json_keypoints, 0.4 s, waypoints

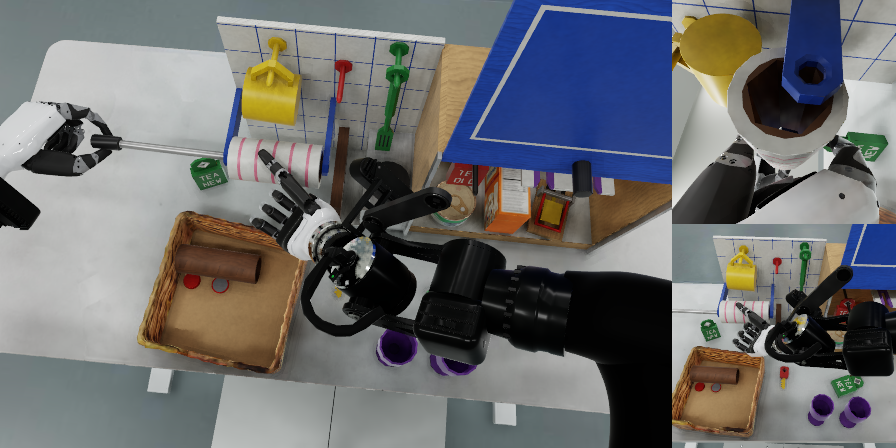R 456 121 145, 71 70 5, 10 -3 -99, 55, tips -3 130 205, 0 187 210, -19 118 166, -41 124 160, -62 131 156. L 463 345 129, 30 -74 -60, 91 2 42, 14, tips 13 125 199, 15 160 215, 27 115 170, 49 119 164, 70 124 158. Camera 176 0 757, 32 3 -95, 13 -99 1
{"right": {"points": [369.8, 37.4, 138.8, 451.8, 122.2, 182.4, 459.3, 120.0, 107.9], "thumb": [-3.3, 129.9, 205.3], "index": [-0.3, 186.8, 209.6], "middle": [-19.5, 118.1, 166.3], "ring": [-41.2, 123.5, 160.4], "little": [-62.5, 131.1, 156.0]}, "left": {"points": [426.8, 434.0, 200.8, 478.0, 345.2, 136.1, 447.0, 344.4, 121.7], "thumb": [13.5, 125.2, 199.1], "index": [14.6, 160.1, 215.1], "middle": [26.9, 115.3, 169.8], "ring": [48.7, 119.5, 163.8], "little": [70.2, 124.4, 157.7]}}

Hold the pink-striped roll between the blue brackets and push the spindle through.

{"right": {"points": [376.4, 37.5, 138.9, 460.3, 121.9, 160.7, 463.6, 120.9, 129.3], "thumb": [-3.3, 129.6, 205.4], "middle": [-19.5, 118.0, 166.2]}, "left": {"points": [426.8, 434.2, 200.7, 471.5, 345.2, 133.1, 453.4, 344.7, 124.6], "thumb": [13.4, 124.6, 199.3], "index": [14.6, 160.4, 215.1]}}
